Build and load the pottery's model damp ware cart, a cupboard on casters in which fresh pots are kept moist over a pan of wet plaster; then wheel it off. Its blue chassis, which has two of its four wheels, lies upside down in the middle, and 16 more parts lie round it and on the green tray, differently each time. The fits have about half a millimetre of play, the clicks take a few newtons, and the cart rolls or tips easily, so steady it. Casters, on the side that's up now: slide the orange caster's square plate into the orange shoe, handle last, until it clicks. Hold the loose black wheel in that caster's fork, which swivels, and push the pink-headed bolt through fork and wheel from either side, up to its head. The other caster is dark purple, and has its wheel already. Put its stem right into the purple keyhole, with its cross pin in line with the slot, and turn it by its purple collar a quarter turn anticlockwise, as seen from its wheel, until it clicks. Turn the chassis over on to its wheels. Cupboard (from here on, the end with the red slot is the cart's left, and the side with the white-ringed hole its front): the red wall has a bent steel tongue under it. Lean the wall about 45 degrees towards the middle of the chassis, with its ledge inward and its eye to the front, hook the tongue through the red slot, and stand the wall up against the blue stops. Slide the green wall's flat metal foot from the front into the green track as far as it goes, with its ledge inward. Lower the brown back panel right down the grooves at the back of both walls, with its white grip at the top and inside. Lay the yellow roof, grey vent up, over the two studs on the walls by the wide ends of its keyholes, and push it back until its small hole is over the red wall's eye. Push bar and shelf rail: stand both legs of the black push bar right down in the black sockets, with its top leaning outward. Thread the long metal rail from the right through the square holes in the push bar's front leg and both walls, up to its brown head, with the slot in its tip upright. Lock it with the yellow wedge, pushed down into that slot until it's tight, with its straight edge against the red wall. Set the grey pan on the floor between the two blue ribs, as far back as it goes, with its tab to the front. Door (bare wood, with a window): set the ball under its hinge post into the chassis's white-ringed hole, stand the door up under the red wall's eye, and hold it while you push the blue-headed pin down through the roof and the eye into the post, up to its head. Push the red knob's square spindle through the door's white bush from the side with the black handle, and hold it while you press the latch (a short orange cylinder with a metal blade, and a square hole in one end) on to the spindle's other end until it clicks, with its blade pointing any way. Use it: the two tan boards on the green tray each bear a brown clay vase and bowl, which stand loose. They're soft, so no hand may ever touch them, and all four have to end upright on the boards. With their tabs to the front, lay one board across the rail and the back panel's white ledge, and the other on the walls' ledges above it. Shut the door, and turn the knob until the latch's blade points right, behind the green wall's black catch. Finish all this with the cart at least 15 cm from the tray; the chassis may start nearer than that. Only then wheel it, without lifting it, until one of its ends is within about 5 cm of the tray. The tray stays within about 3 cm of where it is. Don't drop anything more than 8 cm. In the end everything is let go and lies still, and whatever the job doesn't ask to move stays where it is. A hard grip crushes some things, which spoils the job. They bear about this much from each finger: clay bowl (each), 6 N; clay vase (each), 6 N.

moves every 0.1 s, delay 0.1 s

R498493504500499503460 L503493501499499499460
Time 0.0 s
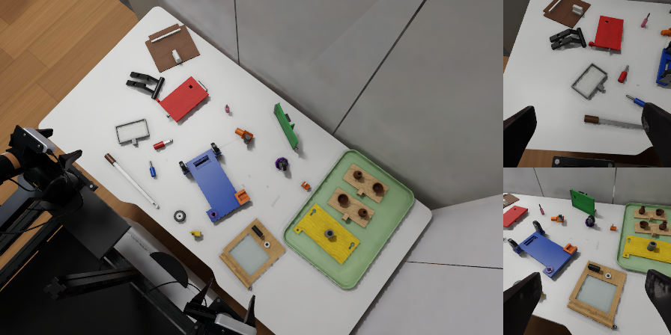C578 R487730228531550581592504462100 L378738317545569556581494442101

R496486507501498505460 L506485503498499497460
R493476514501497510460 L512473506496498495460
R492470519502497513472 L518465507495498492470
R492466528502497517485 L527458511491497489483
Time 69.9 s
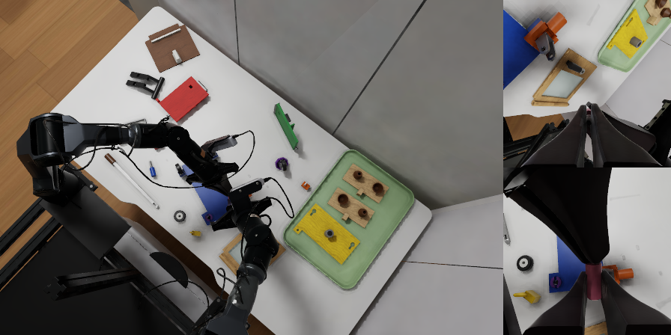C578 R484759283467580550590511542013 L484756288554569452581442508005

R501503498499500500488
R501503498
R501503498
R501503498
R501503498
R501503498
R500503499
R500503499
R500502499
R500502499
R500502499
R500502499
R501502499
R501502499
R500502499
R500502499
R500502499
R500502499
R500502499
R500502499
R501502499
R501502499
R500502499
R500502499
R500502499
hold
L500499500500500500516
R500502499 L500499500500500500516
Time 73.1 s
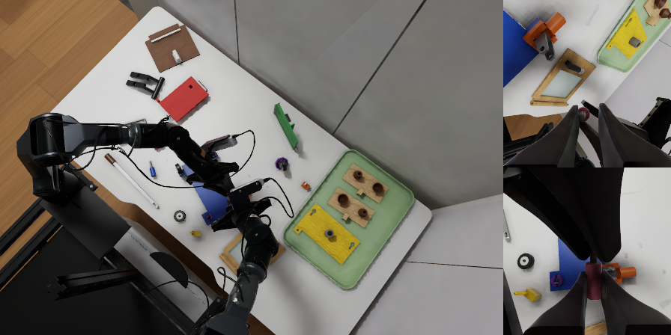C578 R484760282466581548590513542013 L484755288555569452581442509019

R501498500
R501498500
R501498500
R501498500
R501498500
R500498500
R501498501
R501498501
R501498500
R500498500
R501498501
R501498501
R500498500
R500498500
R501497501
R501498501
R501498501
R501497501
R501497501
R501498501
R501497501
R501497501
R501498501
R501498501
R501497501
R503492497 L493493509
R506486494 L486485518502500500500
R511492488497499499490 L482492529510500500539
R513499484493498499490 L481504537517500501539
R514514483488497498490 L483514538521501501525
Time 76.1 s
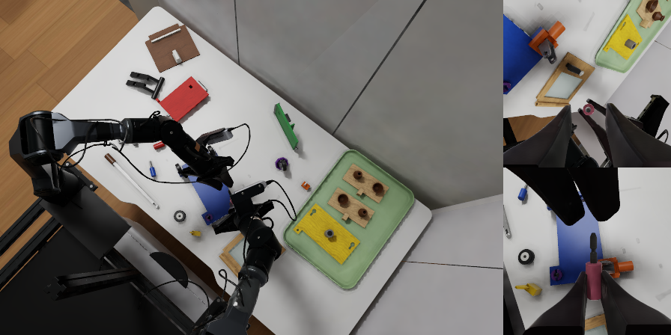C578 R486759280466581548590513542013 L481751292556570454580440505033

R515526482485496498490 L486518539522501501506
R511523487488497499490 L492512529516500500500
R510525487488496500490 L494509528516500499500
R510528486487495500490 L494508530517501499500
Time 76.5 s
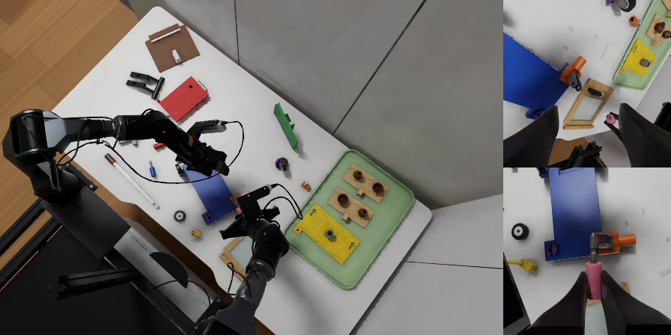C578 R490766274467588534589517542013 L476756301553579469580442489057

R509526487488496500490 L495507527516501499500
R509528487488496500490 L495507530518502498500
R508529487487495500490 L495506533520502498500
R505528493489495500490 L495504536523504497500
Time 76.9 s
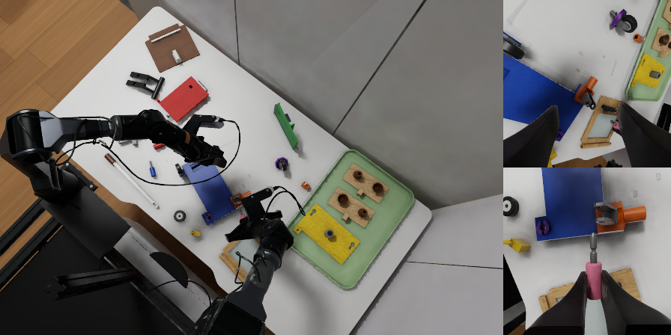C578 R493776270465592519587524543013 L474758309553583482579444475057

R501525499492496500490 L496502537524505496500
R498517505496498500490 L497499535524506496500
R497510510 L499497534524506496500
R499504510 L500495531524507495500
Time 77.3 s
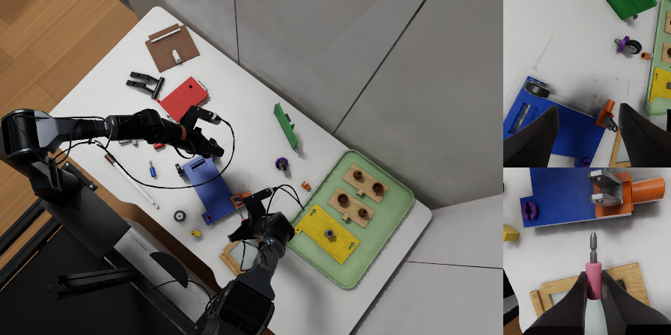C578 R493784268464593509586529543013 L472759319555583499574450455057

R500501508 L501493529523508495500
R501499506 L502491526522508494500
R501499505 L503490524522509494500
R501498504 L504488520522511494500
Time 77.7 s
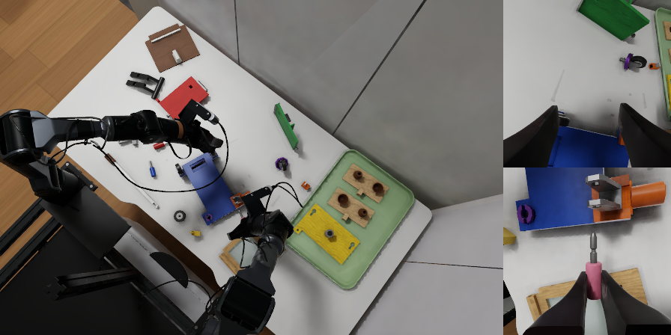C578 R493785269464593508586529543013 L472757327560579513566461436057

R501498504 L505487517522512494500
R501498504 L505487513521513494500
R501498504 L506486511520513494500
R501498504 L506486507519514494500
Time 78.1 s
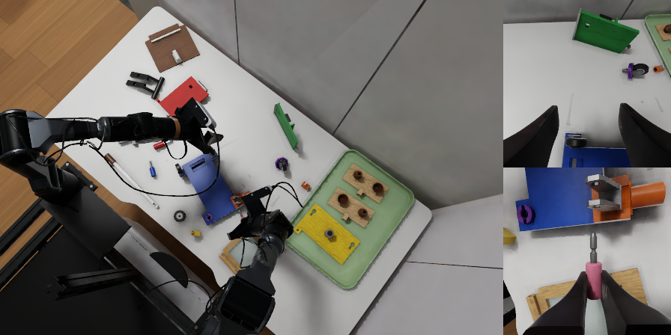C578 R493785269464593509586529543013 L473754331567571521553475419057

R500499503 L506486504519514494500
R500499502 L506488500519516494500
L506489497518516494500
L505491493517517494500
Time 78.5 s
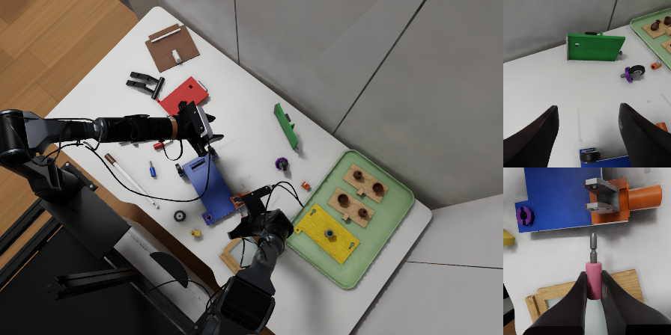C578 R493785270465593509586528543013 L475751331573564523539488409057

L505492490516518495500
L504494487515519495500
L503496484514519496500
L501499480512519496500
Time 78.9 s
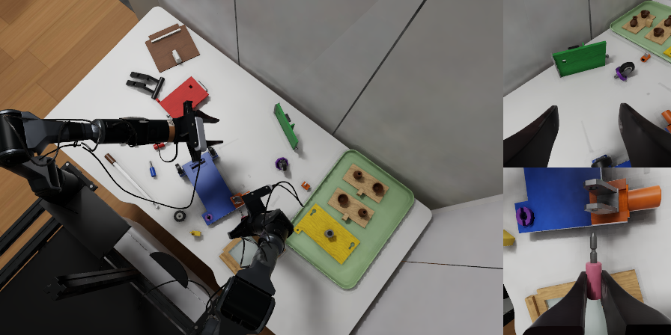C578 R493785270465593509586528543013 L476749328581556517515508401057

L499502478511520497500
L497505475510521498500
L495509473510522499500
L492513470508522500500
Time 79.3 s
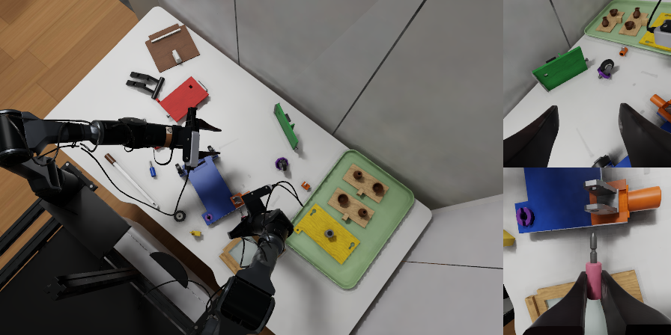C578 R493785270465593509586528543013 L476750320585553504491521403057

L489516468507522501500
L486521467506523502500
L483525467505523504500
L487520477502516503500
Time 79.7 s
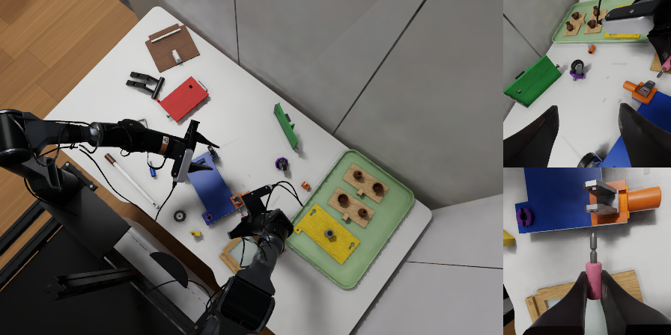C578 R493785270465593509586528543013 L472754310583554488467530411057

L485522478500514504500
L482525476500515505500
L483525478499514505500
L480527478499514507500
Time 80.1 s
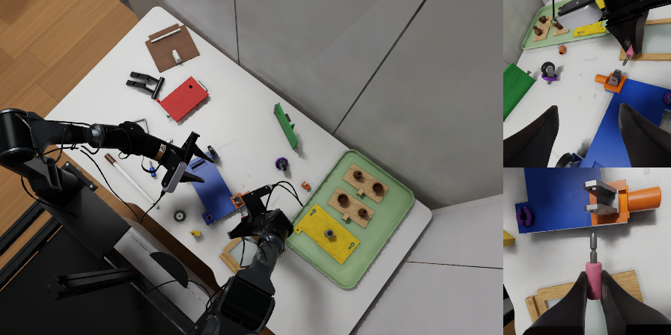C578 R493785270465593509586528543013 L467760302577558475450531419057

L477529477498514508500
L476530477497513508500
L473531477495513509500
L472532478495512510500
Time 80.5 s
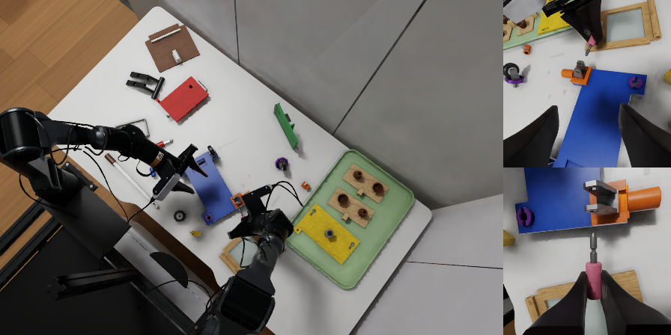C578 R493785270465593509586528543013 L460768295568563463436527429057

L470532477494512510500
L478524484495508508500
L477523485495507508500
L477523486494506509500
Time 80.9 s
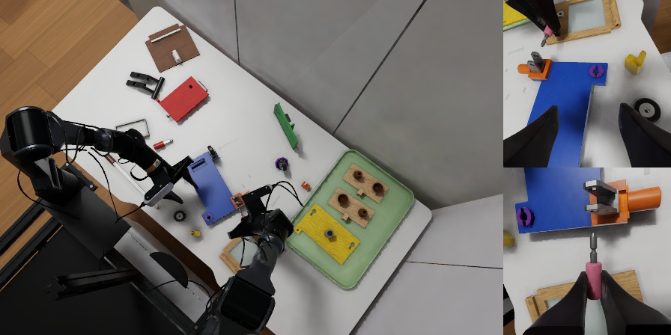C578 R493785270465593509586528543013 L452776289557567453425519437057

L475524486494506510500
L477522487494505509500
L482517490495504508500
L485514492495502507500
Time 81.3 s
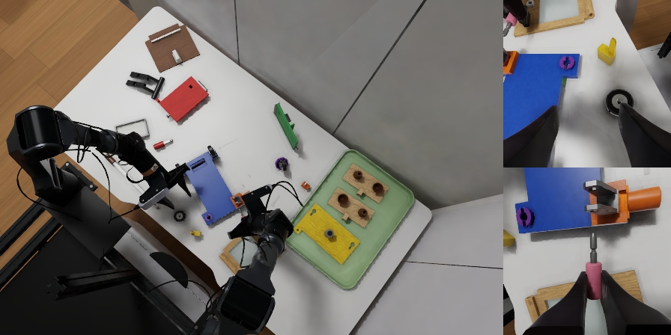C578 R493785270465593509586528543013 L445782285548570447420511442057

L486512493495502506500
L487510493495501506500
L488509494496501505500
L489509494496500505500
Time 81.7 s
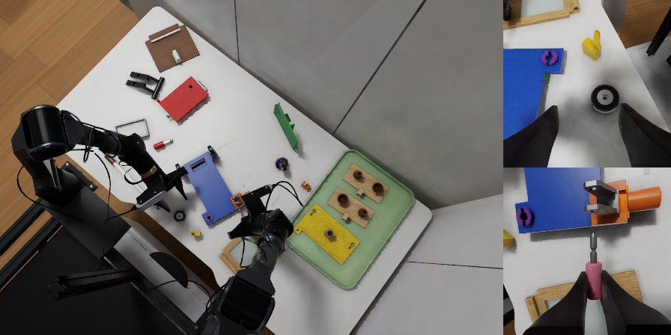C578 R493785270465593509586528543013 L443784283544570444417507444057

L489509494496500505500
L489509494496500505500
L490507495496500504500
L492505496496500504500
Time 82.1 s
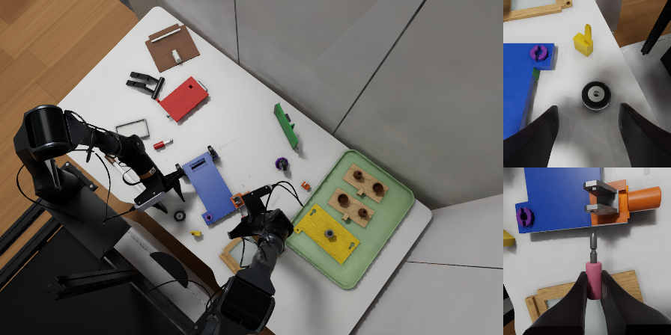C578 R493785270465593509586528543013 L440786282541571443417504445057

L494504497497500503500
L496503497497500502500
L497503498497499502500
L497503498497499502500
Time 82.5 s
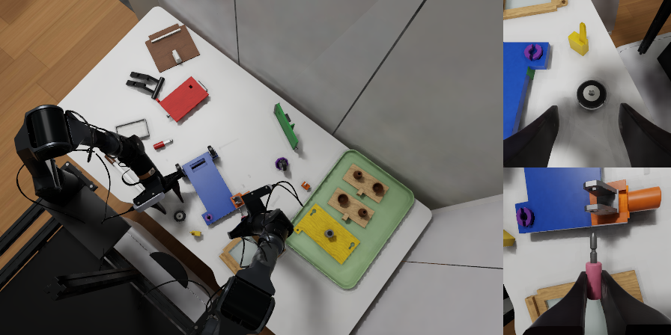C578 R493785270465593509586528543013 L439787282540571442416503446057

L497503498497499502500
L497502498497499502500
L497502498497499502500
L497502498497499502500
L497503498497499502500
L497502498497499502500
L497502499498499502500
L498502499498499502500
L498502499
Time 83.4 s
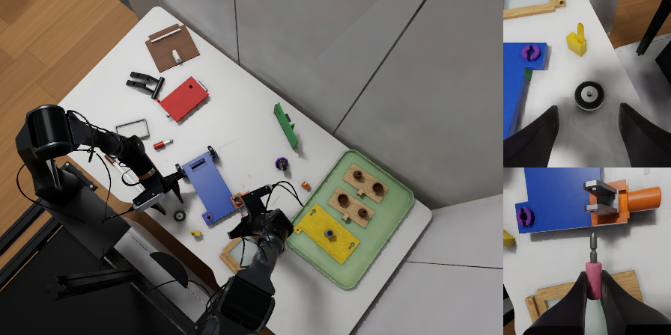C578 R493785270465593509586528543013 L439787281539571441416501446057

L498502499
L498502499
L498502499
L498501500
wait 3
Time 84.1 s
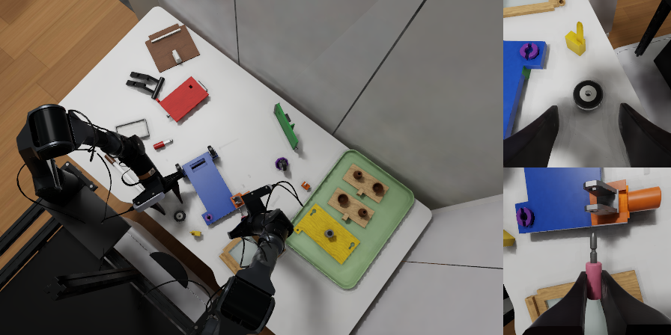C578 R493785270465593509586528543013 L438787281539570441416500445057

hold
L503506493
L507511488
L508511488499499500500
L510509490
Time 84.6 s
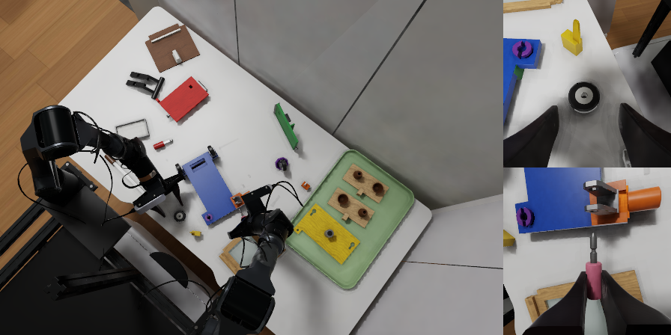C578 R493785270465593509586528543013 L438790279538570440417497445057

L512508493
L512507494502500497500
L511506495502500497500
L509504496502500497500
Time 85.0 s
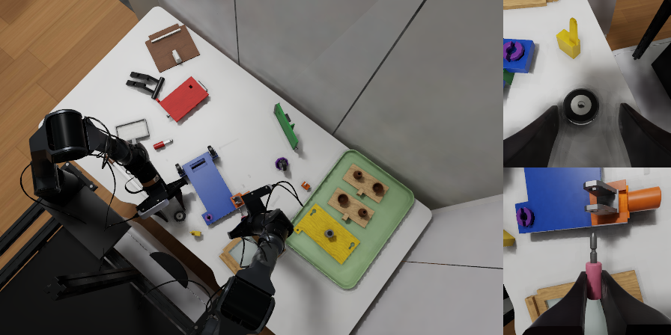C578 R493785270465593509586528543013 L440793276538570439417496444057

L509504496
L510505496
L510506496
L508504498
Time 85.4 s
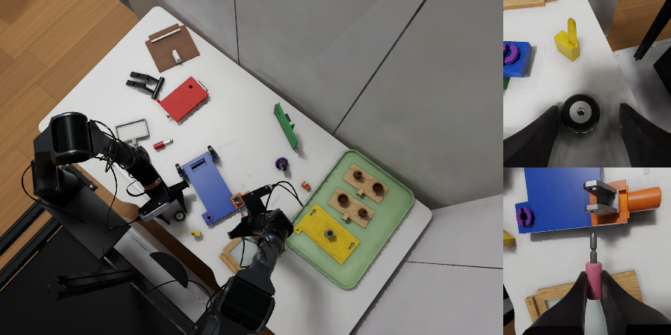C578 R493785270465593509586528543013 L441794274538570439417497444057

L507502499502500498460
L506500500502500498460
L506500501502500499460
L506500501502500499465
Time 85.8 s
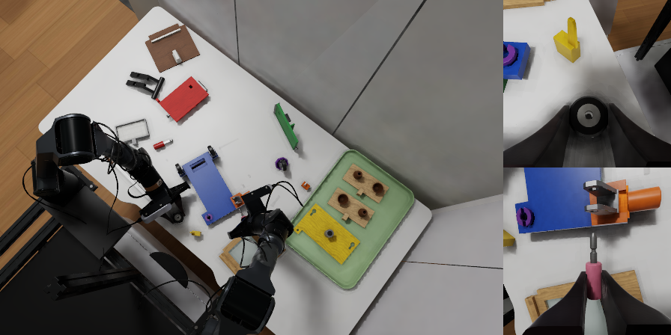C578 R493785270465593509586528543013 L441795274538570439417497444035

L506500501502501499465
L505500501502501499465
L504501501
L503501501
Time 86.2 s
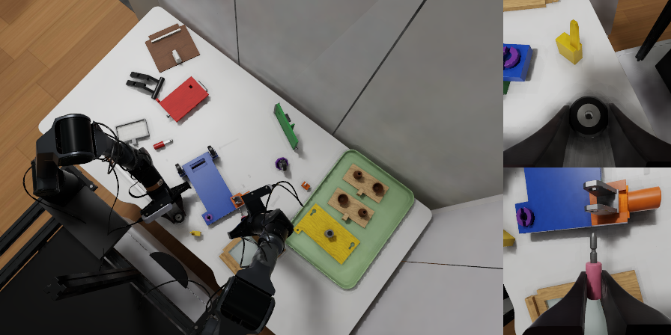C578 R493785270465593509586528543013 L442795274539570439417498444035

L503501501
L503501501
L503501501
L503501501
L503501501
L503501501
L503500501
L502500501
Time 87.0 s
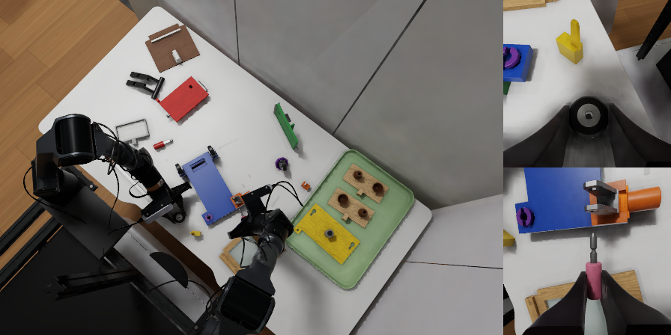C578 R493785270465593509586528543013 L442795274539570440417498445035

hold
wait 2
L507487505501496499490
L514474510502493499490
L524472518503487498490
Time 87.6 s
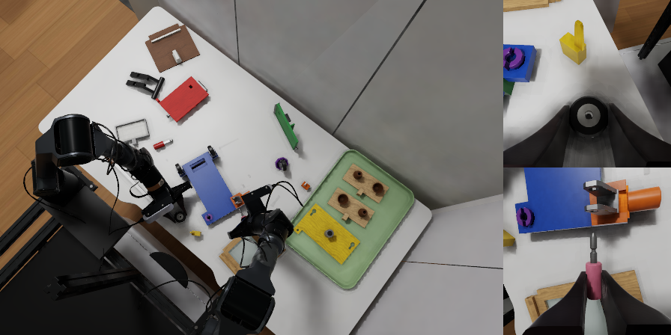C578 R493785270465593509586528543013 L444794275540571442418499443035

L531476523504483497490
L527485521503484498490
L528486524503482498490
L530485527502480497490
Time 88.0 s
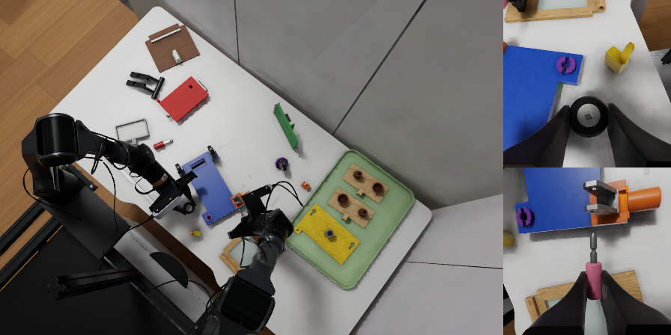C578 R493785270465593509586528543013 L452788281549573452427504432035

L526486523501483497490
L526485526501481497490
L527483530501479498490
L522485525500482498490
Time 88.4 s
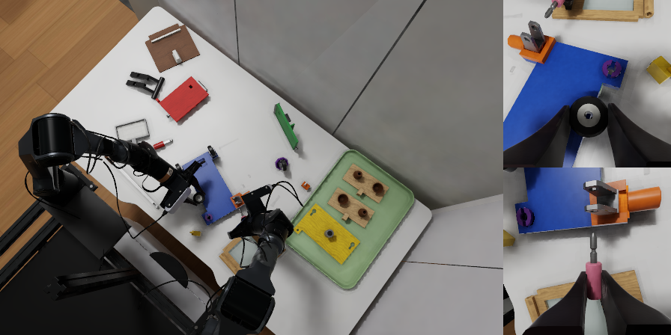C578 R493785270465593509586528543013 L459786287557573462439508422035

L522484526499481498490
L522483529499478498490
L523480534498475498490
L522478536498473498490
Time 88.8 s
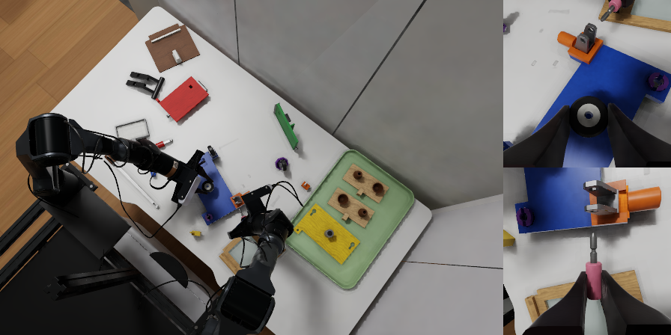C578 R493785270465593509586528543013 L466782297565573479459510409035

L518479535496473499490
L515480533495473499490
L512481530493474500490
L510482528492475500490
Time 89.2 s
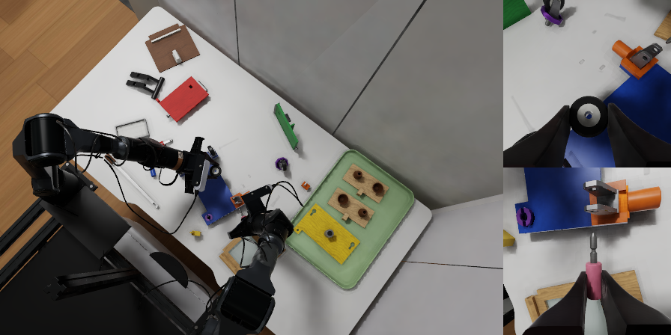C578 R493785270465593509586528543013 L472778308568573496487508401035

L507483524491476501490
L505484522490476501490
L503486519488476501490
L502487515487476501490
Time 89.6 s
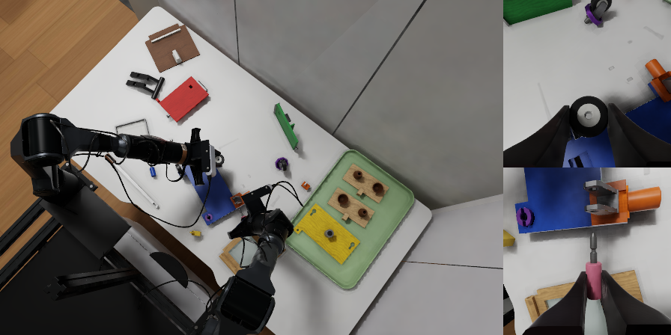C578 R493785270465593509586528543013 L474775315565576508512500401035

L501489511485477501490
L501489508485477501490
L501490503483479501490
L501491500483480501490
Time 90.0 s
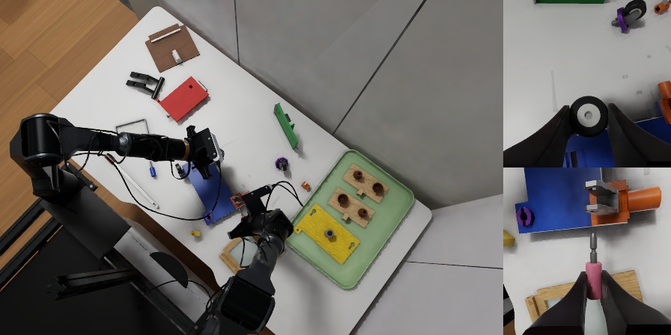C578 R493785270465593509586528543013 L474774319560579513537487408035

L500493497482481502490
L500493495482481502490
L501495492481482502490
L501496490480482502490
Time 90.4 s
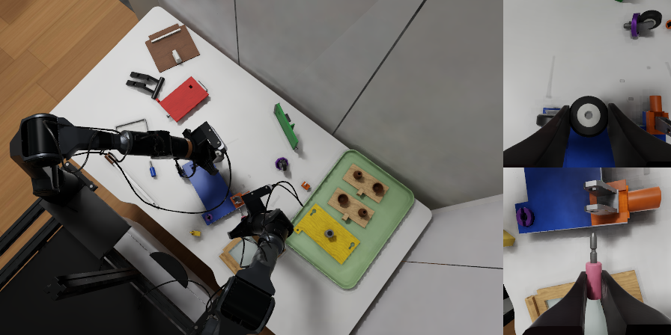C578 R493785270465593509586528543013 L474773318554584511556474422035

L502497487480483502490
L502499486479483502490
L503501484479483503490
L503501483479483503490
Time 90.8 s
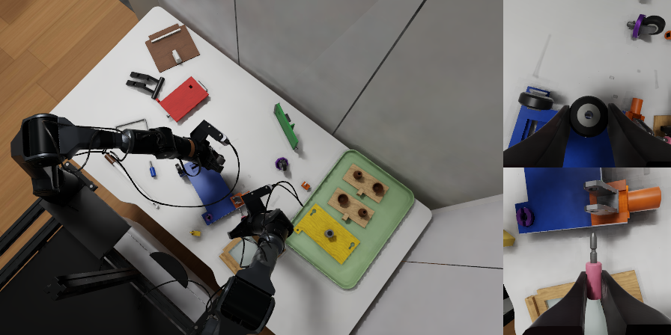C578 R493785270465593509586528543013 L474772314550586503570461440035

L504500482479483503490
L505500481479484503490
L506500480478484503490
L507500480478485504490
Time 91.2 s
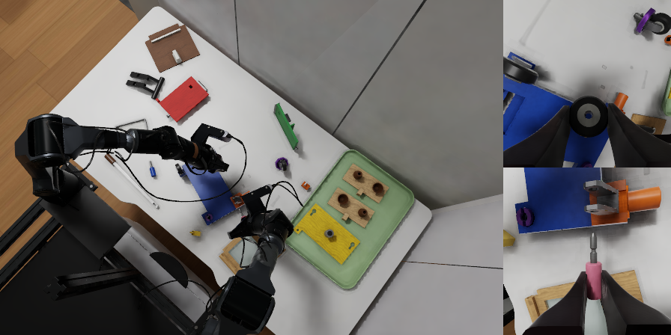C578 R493785270465593509586528543013 L475773308547588493581454464035

L507500479478485504490
L507499480478485504490
L508499480478485504490
L508498479478485504490
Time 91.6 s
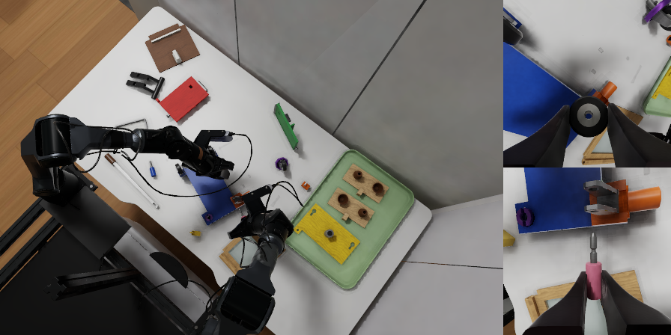C578 R493785270465593509586528543013 L477773302545587480587452488035

L509497479478485504490
L510495479478485505490
L511494478477486505490
L512494478477486505490
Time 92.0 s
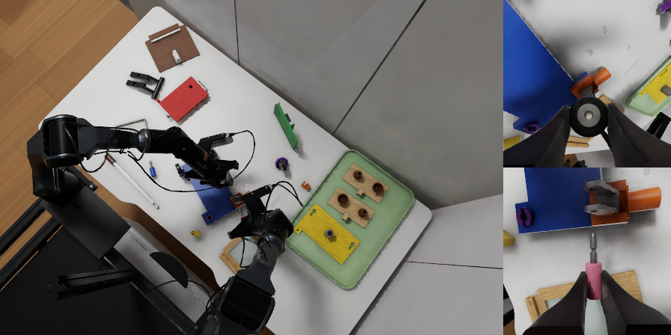C578 R493785270465593509586528543013 L480773297545584470589456510035

L511494479478487504490
L510494481480489504490
L509494484483491503490
L507498488488494502490
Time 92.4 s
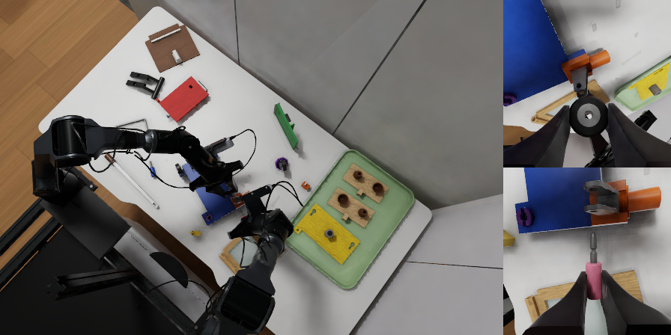C578 R493785270465593509586528543013 L484773290546578457588467534035

L505501492491496501490
L504504494493497501490
L504505495494497501490
L504505496495497500490
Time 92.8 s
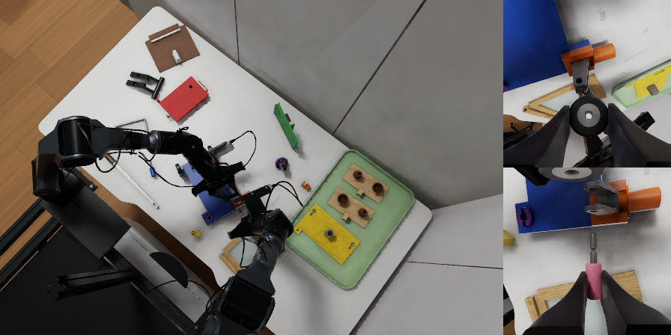C578 R493785270465593509586528543013 L485774288547575453587472541035

L504503497496498500490
L503500498497499499490
L502499499
L502497500
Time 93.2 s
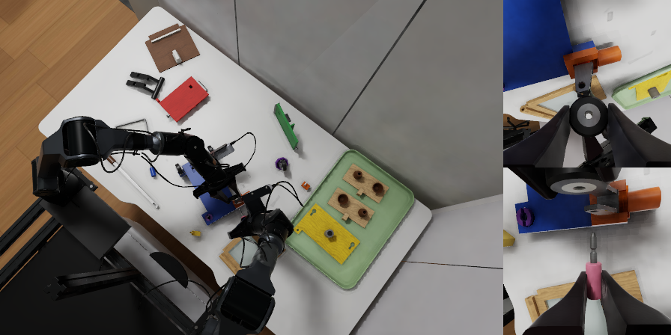C578 R493785270465593509586528543013 L486776287547574451586475544035

L501497500
L501497500
L501498500
L501498500
L501497500
L501498500
L501498500
L501498500
L501497500
L501497500
L501498500
L500498500
L501498500
L501498500
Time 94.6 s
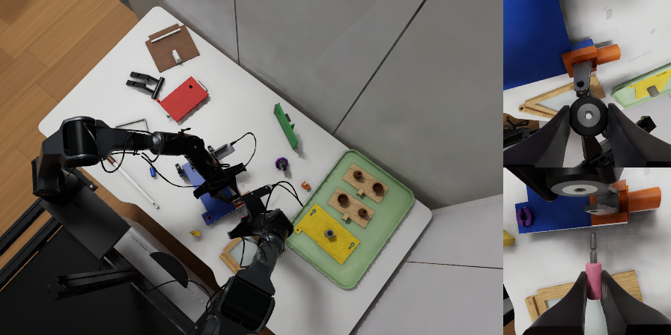C578 R493785270465593509586528543013 L486776287547573451586474545035

L500498500
L500498500
L500498501
L500498501
L500498500
L500498500
L500498500
L500498501
L501500500495498498490
L502502499492497496490
L501503500493497497490
L499503501495498499490
L498502501
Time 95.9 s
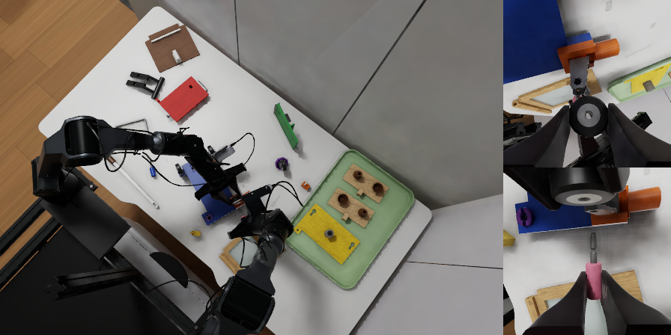C578 R493785270465593509586528543013 L487776286551568448584474548035

L497501501
L497502501
L497502501
L497502501
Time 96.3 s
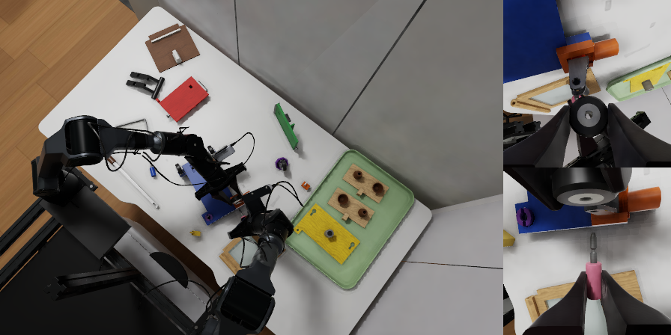C578 R493785270465593509586528543013 L487776286552568448583474549035

L497502501
L497502501
L497501501
L497501501
L498501500
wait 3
L498503499
L498506498501500501490
